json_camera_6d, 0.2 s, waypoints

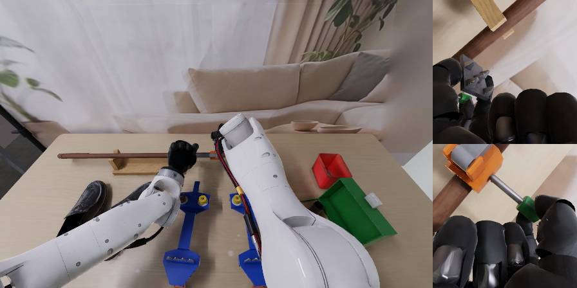R -5 -32 723, -81 -5 58, -58 -4 -81, 15, tips -5 -138 198, 11 -158 198, -4 -124 120, -5 -129 104, 21 -117 96. L -96 41 676, 26 16 95, 0 -99 17, 30, tips -19 137 204, 3 170 193, -4 128 108, 4 136 94, 15 128 80. Camera 622, -1 -70 -72
{"right": {"position": [-0.005, -0.032, 0.723], "rotation": [-0.066, 0.998, 0.000, -0.580, -0.038, -0.814], "gripper": 0.015, "thumb": [-0.005, -0.138, 0.198], "index": [0.011, -0.158, 0.198], "middle": [-0.004, -0.124, 0.120], "ring": [-0.005, -0.129, 0.104], "little": [0.021, -0.117, 0.096]}, "left": {"position": [-0.096, 0.041, 0.676], "rotation": [-0.964, 0.044, 0.261, 0.000, -0.986, 0.167], "gripper": 0.030, "thumb": [-0.019, 0.137, 0.204], "index": [0.003, 0.170, 0.193], "middle": [-0.004, 0.128, 0.108], "ring": [0.004, 0.136, 0.094], "little": [0.015, 0.128, 0.080]}}

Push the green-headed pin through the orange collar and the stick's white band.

{"right": {"position": [-0.004, -0.034, 0.724], "rotation": [-0.064, 0.998, -0.007, -0.582, -0.043, -0.812], "gripper": 0.000, "thumb": [-0.005, -0.138, 0.198], "index": [0.011, -0.158, 0.198], "middle": [-0.004, -0.123, 0.120], "ring": [-0.005, -0.129, 0.104], "little": [0.021, -0.117, 0.096]}, "left": {"position": [-0.097, 0.041, 0.676], "rotation": [-0.964, 0.045, 0.262, 0.000, -0.986, 0.167], "gripper": 0.022, "thumb": [-0.019, 0.137, 0.204], "index": [0.003, 0.170, 0.194], "middle": [-0.004, 0.128, 0.108], "ring": [0.004, 0.136, 0.094], "little": [0.015, 0.128, 0.080]}}
